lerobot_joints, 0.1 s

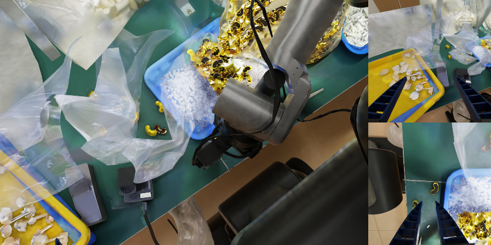R joints -78 -29 99 -116 123 -71 112, 194 -31 48, 2 2 -100, 100 1 2, 27. L joints 32 23 56 -124 -87 -78 -36, 240 415 241, 76 -31 -57, -37 -93 2, 102. Camera 154 144 895, 16 -13 -98, -62 -79 0
{"right_j1.pos": -77.8, "right_j2.pos": -29.3, "right_j3.pos": 98.9, "right_j4.pos": -115.9, "right_j5.pos": 122.8, "right_j6.pos": -71.1, "right_j7.pos": 111.8, "right_grip.pos": 27, "left_j1.pos": 31.7, "left_j2.pos": 23.5, "left_j3.pos": 56.3, "left_j4.pos": -123.6, "left_j5.pos": -86.7, "left_j6.pos": -77.7, "left_j7.pos": -36.5, "left_grip.pos": 100}

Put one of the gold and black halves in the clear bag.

{"right_j1.pos": -75.8, "right_j2.pos": -31.1, "right_j3.pos": 99.8, "right_j4.pos": -121.9, "right_j5.pos": 125.0, "right_j6.pos": -74.0, "right_j7.pos": 120.2, "right_grip.pos": 26, "left_j1.pos": 31.7, "left_j2.pos": 23.5, "left_j3.pos": 56.3, "left_j4.pos": -123.6, "left_j5.pos": -86.7, "left_j6.pos": -77.7, "left_j7.pos": -36.5, "left_grip.pos": 100}
